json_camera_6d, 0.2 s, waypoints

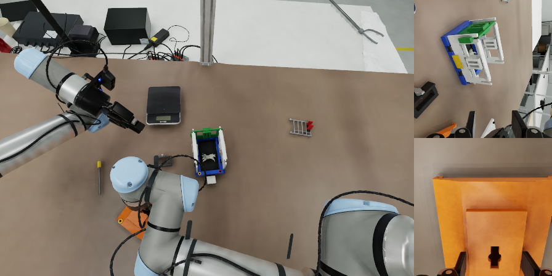R -227 249 632, -17 58 80, 84 51 -19, 64. L -214 -32 566, 78 52 35, 49 -16 -86, 44. Camera 725, 3 -40 -92
{"right": {"position": [-0.227, 0.249, 0.632], "rotation": [0.512, -0.639, 0.574, 0.842, 0.508, -0.185], "gripper": 0.064}, "left": {"position": [-0.214, -0.032, 0.566], "rotation": [0.388, -0.841, 0.377, 0.491, -0.158, -0.857], "gripper": 0.044}}

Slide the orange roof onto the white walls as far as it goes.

{"right": {"position": [-0.227, 0.251, 0.633], "rotation": [0.512, -0.639, 0.575, 0.841, 0.508, -0.185], "gripper": 0.023}, "left": {"position": [-0.214, -0.032, 0.566], "rotation": [0.388, -0.841, 0.378, 0.491, -0.158, -0.857], "gripper": 0.044}}
